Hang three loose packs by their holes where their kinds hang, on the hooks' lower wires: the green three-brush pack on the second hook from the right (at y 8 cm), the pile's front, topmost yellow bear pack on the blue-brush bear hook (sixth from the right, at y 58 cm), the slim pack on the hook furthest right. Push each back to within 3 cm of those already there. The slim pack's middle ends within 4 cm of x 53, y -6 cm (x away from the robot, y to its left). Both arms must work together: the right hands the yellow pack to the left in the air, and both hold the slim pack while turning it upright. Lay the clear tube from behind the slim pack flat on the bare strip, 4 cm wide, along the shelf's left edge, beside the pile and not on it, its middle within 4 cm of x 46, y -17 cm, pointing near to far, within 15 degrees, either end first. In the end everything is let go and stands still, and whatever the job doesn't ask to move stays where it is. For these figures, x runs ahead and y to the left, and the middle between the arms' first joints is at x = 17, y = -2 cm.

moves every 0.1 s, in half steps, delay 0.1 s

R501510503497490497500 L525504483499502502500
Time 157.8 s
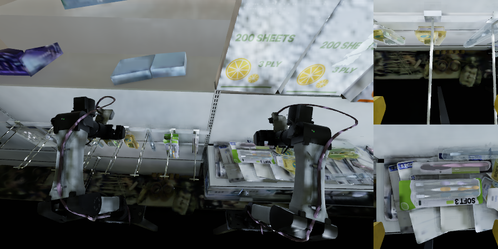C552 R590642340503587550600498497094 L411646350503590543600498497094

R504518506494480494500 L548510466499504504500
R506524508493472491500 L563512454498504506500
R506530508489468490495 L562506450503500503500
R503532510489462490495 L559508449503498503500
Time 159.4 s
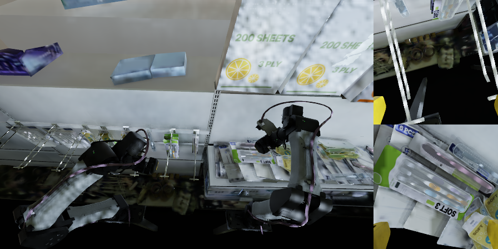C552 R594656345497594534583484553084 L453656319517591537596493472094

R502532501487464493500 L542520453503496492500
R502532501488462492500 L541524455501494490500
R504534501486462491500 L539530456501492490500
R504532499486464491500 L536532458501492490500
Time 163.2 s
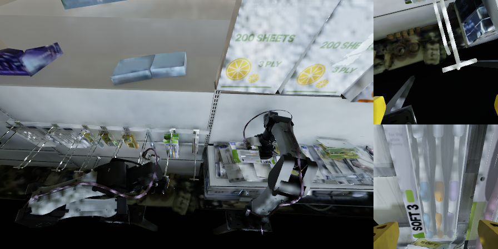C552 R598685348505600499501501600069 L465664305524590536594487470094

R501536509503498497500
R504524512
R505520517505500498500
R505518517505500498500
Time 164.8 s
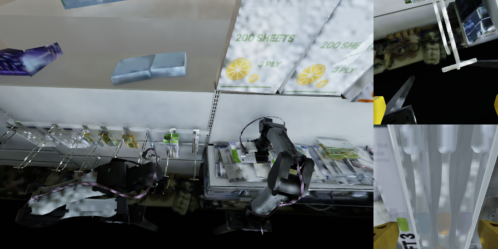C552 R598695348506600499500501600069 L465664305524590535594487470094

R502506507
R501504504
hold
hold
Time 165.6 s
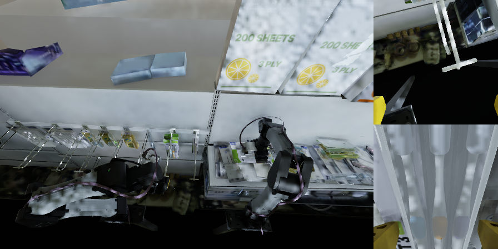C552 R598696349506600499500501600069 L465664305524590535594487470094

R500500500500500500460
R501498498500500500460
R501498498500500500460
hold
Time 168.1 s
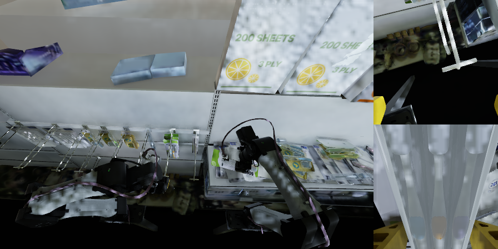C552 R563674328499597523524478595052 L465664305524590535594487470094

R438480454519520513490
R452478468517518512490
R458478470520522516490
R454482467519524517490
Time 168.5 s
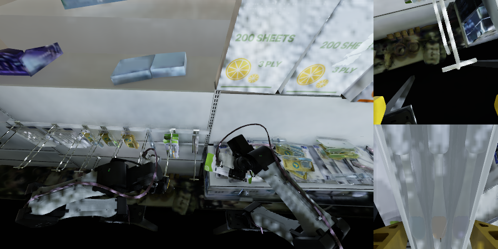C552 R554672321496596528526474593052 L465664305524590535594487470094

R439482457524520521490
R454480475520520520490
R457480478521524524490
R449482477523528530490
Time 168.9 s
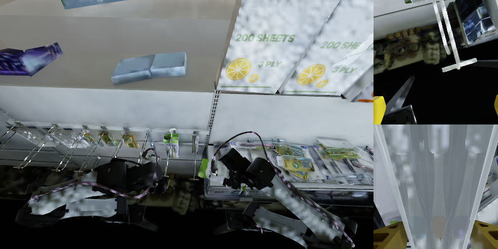C552 R546670312491593536531468589052 L465664305524590535594487470094

R436482466524522534490
R429480466523526542490
R429482473522532546490
R430484477520532545490
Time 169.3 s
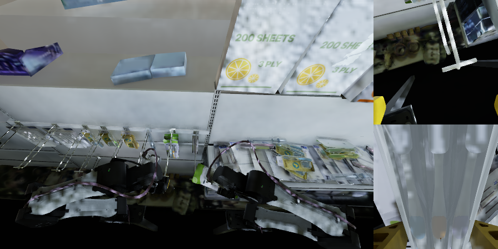C552 R538671303482588544537465586052 L465664305524590535594487470094

R428492476519534547490
R425496478519538549490
R424500475517536548490
R423510479517540548490
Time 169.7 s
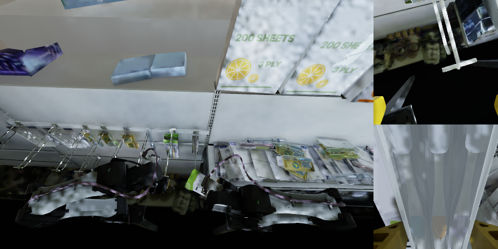C552 R528673295472581551547465581052 L465664305524590535594487470094

R422516481519542549490
R424520481519540549490
R424522486521540550490
R424526488522540552490
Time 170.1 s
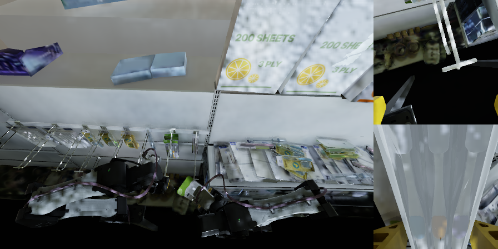C552 R520679290471575560559465573052 L465664305524590535594487470094

R431522492521536550490
R429526498522536550490
R427526504524534551490
R432524506524530547490
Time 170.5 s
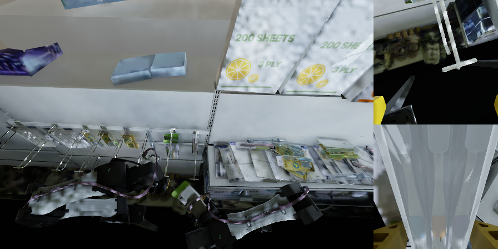C552 R510689287471564572575468558052 L465664305524590535594487470094

R428526511526528547490
R424524516525528549490
R422520517526526547490
R414516522523524549490
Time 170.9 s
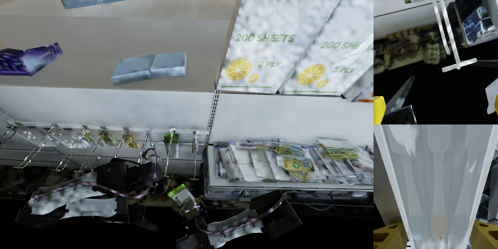C552 R503699287474553581584471546052 L465664305524590535594487470094

R406508530522524550490
R410508538523524549490
R430498530520518539490
R439492529518516534490
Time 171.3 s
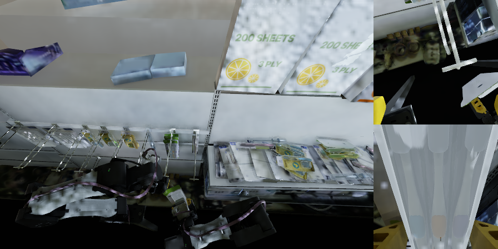C552 R493706290476544587591479536052 L465664305524590535594487470094

R446486527516514531490
R445488529517514529490
R454492528517512525490
R462492525516510521490
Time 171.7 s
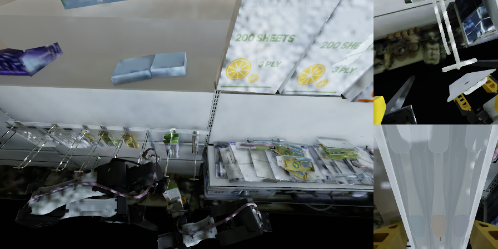C552 R486709293478537590595488529052 L465664305524590535594487470094

R465486521514510520490
R467484520513508517490
R470484519513508517490
R474486520514508515490
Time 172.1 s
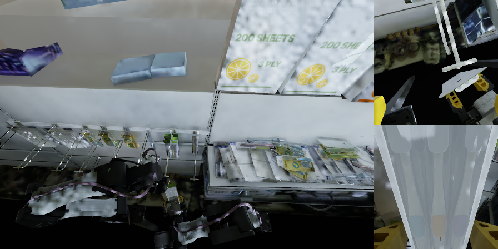C552 R482710295479535591596492526052 L465664305524590535594487470094

R474488520514508515490
R477486517512508513490
R480484514512506513490
R485482512511506510490
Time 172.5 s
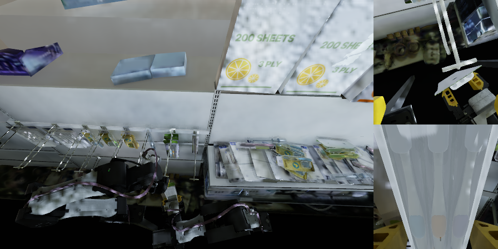C552 R480711297480533592597494524052 L465664305524590535594487470094

R490482511511504510490
R490482511512504508490
R490482511512504508490
R492484510511504506490
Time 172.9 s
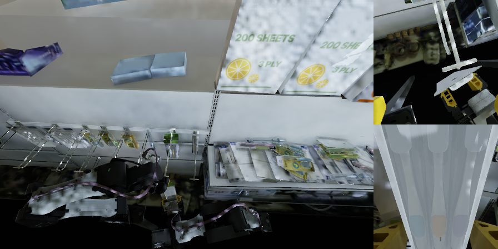C552 R479711297480532593597495523052 L465664305524590535594487470094

R494488506507502505490
R497492503
hold
hold
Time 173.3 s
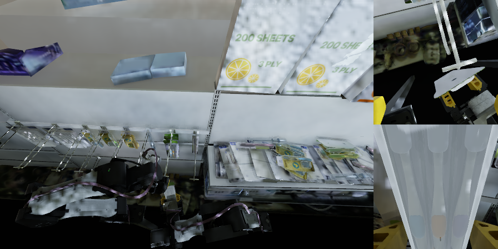C552 R478709298480528594598497522052 L465664305524590535594487470094

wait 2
R494496511500504500490
R488488521502508501490
R488488534502512501490
R496494541503512499490
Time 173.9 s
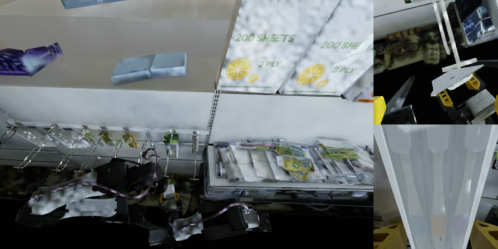C552 R476708300482527595598499519052 L465664305524590535594487470094

R505502540501512496490
R506506538502510494490
R502506530501506496490
R501504528
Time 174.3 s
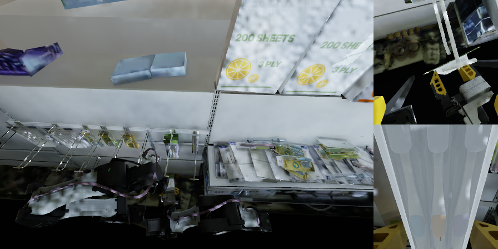C552 R477707307489526596599499512052 L465664305524590535594487470094

R499508527501502498490
R500512530
R499512538503500497490
R499514544
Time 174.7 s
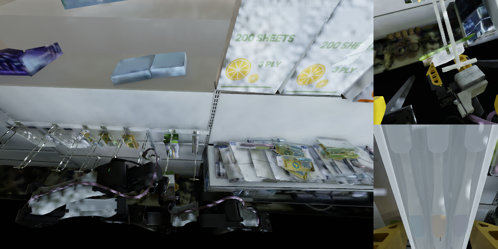C552 R476708312491525596600500510052 L465664305524590535594487470094

R497512545
R492508542502496501490
R489508532501494503490
R488508517499494502490
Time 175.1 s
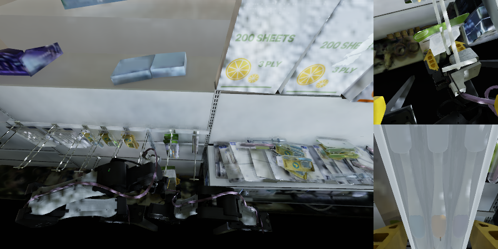C552 R478709320493523597600497508052 L465664305524590535594487470094

R485508512497492501490
R488510511497492501490
R491514514496494501490
R493516514496494501490
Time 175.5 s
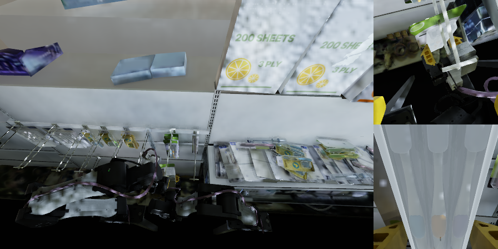C552 R477708323493521597600498508052 L465664305524590535594487470094

R491518514496494501490
R489518513494492500490
R489518507494492500490
R489516500494492500490
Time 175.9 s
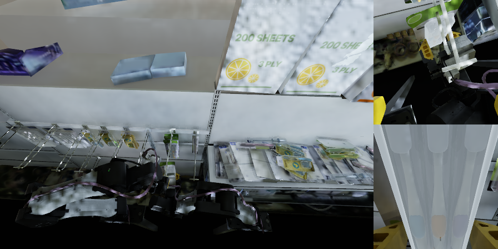C552 R477709326494520598600498507052 L465664305524590535594487470094

R491516497494490500490
R491518495494490500490
R492518493494492500490
R489516494493492502490
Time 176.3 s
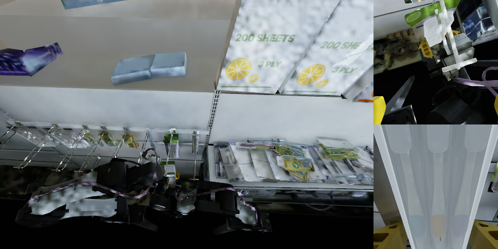C552 R477709327493520598600497508052 L465664305524590535594487470094

R491514495494494500490
R493508495496494501490
R497506497
hold
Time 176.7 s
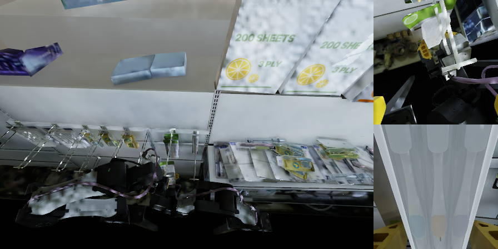C552 R476711326490523597599498510052 L465664305524590535594487470094

hold
hold
hold
hold
R501498498500502500529 L507500509499492504486
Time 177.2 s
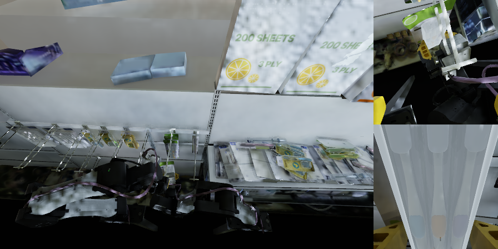C552 R476711326490523597599498511052 L465664305524590535594487470094

R501498498500502500529 L515502518497486508486
R502498501500502500525 L520500526496482511478
L523498530496480511485
R502494475 L522496529496478511478
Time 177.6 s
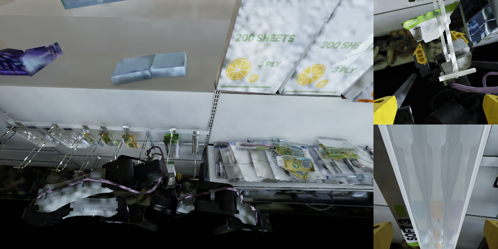C552 R476711326490523597599497511079 L467665307519592535596490474074

R504492448 L516492527497478509485
R517484428499500504500 L514492526497478509478
R530476415497500508500 L511496527496476511485
R533472442497502508500 L505498521497482509492
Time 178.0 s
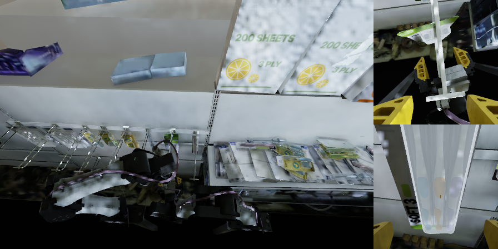C552 R477713318488526596599497513079 L472666311509594533599495486042

R553462457495504513500 L501500515499486508490
R570460463491504514500 L498502512500490506490
R586462461488502515500 L499504515502490507495
R563470467489500513500 L499502515502492505500
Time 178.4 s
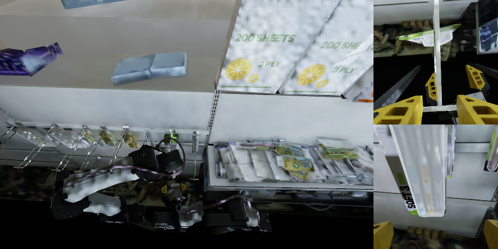C552 R484709310487528595599503513079 L473667314504595531600498492029

R564476470485502514500 L497508514503494503500
R572480477483504513500 L497512514506496502500
R590478475479506512500 L497520516506496502500
R566480481484504509500 L496520511505498504500
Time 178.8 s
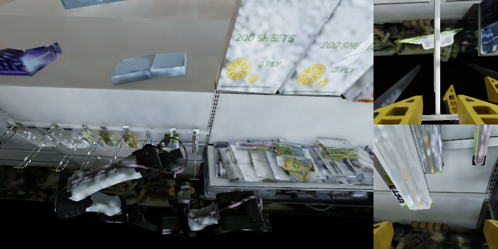C552 R493705306485533593599511512079 L474669315502595531600499495029

R570482489484506509494 L495518513506498502495
R580488495483510507494 L497520516508500503495
R599484497478512507500 L494526517508500503500
R572484496483510505500 L495516515508500503500
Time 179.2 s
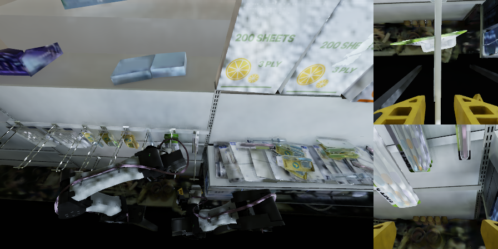C552 R504702304486539591598518507074 L474673316501595531600500496025

R573486503482512504500 L497512516506500500500
R581492510480516502500 L498512518
R600490517478520503500 L495518521
R604484524477524505494 L496520522501502503500
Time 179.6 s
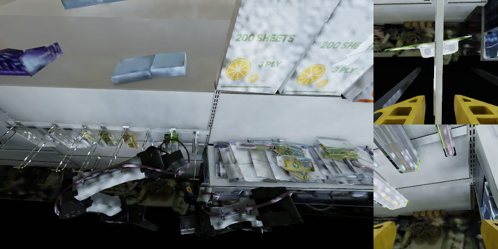C552 R512699304488545589597524501074 L474676318501595532600500497025

R604486529476528502494 L498520523
R594492527477526498500 L500520519
R594494529475528498500 L500524519497504503495
R596494530473528497500 L501522522497504503495
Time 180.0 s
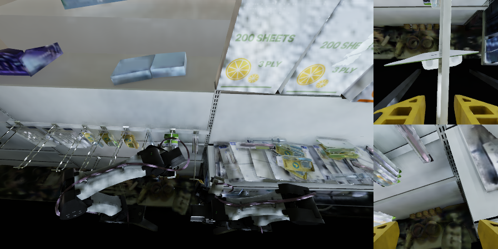C552 R526695310498554584593531482068 L473679321501594533600499498024

R585494524476524496500 L502518520497504503500
R583494523477522494494 L503514520497506503500
R582494525473522493494 L504512525497506503500
R575494522475520493500 L502508524497506503500
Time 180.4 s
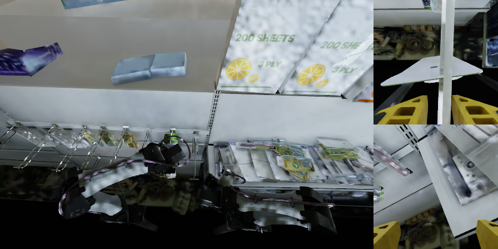C552 R537692315508561579588533466066 L474680325501594533600499498020

R570486523476518496500 L506506530497506501500
R566480523477518498500 L509500535498506499500
R562478524479518499500 L512496538
R563476525478518501495 L512494543
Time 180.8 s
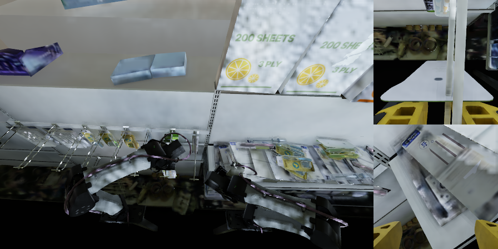C552 R551690322522570568579528445063 L473683330499595531600501498020

R566478523478516501495 L514494543501506498500
R566478523480516503500 L512496543501506498500
R565476521480514503500 L514496543501506498500
R565476521481514506500 L512496543501506498500
